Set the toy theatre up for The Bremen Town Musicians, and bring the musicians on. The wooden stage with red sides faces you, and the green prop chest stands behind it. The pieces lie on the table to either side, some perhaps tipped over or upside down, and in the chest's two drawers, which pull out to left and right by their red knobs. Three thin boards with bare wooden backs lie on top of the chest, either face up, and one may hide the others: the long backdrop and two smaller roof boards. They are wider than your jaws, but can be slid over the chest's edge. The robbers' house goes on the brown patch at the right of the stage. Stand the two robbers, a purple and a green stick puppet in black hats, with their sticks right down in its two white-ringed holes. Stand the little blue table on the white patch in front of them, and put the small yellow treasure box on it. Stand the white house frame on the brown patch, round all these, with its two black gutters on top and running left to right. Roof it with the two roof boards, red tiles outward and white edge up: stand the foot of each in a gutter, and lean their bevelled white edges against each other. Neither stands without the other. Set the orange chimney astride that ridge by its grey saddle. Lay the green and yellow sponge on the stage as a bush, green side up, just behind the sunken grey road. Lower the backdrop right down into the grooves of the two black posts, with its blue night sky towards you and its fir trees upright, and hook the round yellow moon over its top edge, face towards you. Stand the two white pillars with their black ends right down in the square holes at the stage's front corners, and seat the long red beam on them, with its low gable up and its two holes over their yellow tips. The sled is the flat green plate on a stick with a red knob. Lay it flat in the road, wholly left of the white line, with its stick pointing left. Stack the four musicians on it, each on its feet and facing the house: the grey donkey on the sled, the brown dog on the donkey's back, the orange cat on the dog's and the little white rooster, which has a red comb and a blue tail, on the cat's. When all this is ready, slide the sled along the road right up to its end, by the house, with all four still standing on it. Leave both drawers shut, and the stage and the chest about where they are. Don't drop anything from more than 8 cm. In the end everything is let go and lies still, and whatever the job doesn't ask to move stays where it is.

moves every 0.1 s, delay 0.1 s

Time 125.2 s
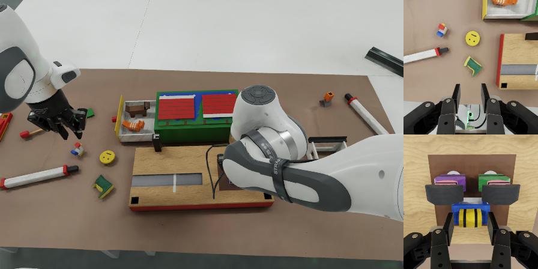C555 R530686341501600501600499504046e591569252 L415646346500600501600500504034e407574226

R498454499
R497450499
R511464503
R524479507498500503500
R536492510497499503500
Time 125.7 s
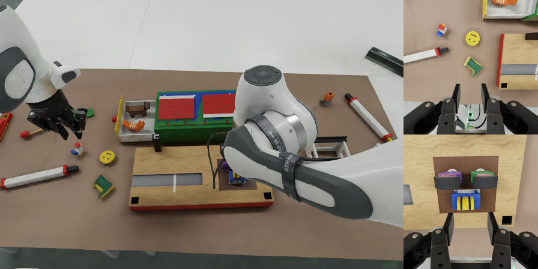C555 R533672342503600503600497503046e592569245 L416646346500600501600500504034e407574226

R528500508496498503500
R531503507496498503500
R532503506497498503500
R538502507498498503500
R529501504498498503500
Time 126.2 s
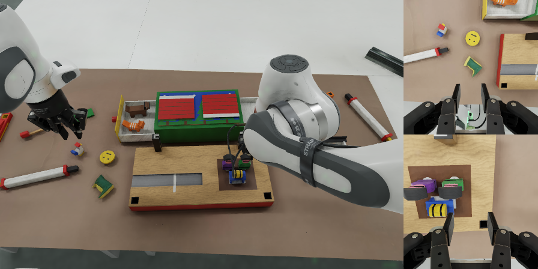C555 R546671347503600501600497502046e594569243 L416646346500600501600500504034e407574226

R531500504499498503500
R533500505499498503500
R539500507499497503500
R531500505499497503500
R533501506499498502500
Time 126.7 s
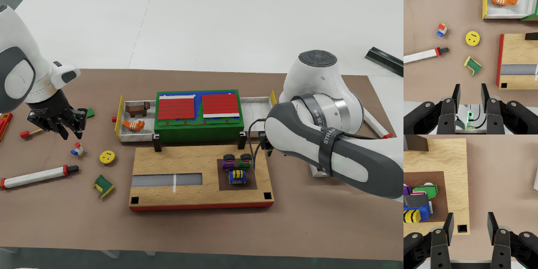C555 R560671350502600500600498501046e596569242 L416646346500600501600500504034e407574226

R535501507499498502500
R540502509499497501500
R532502507500497501500
R534505508500497501500
R536509508500497501500
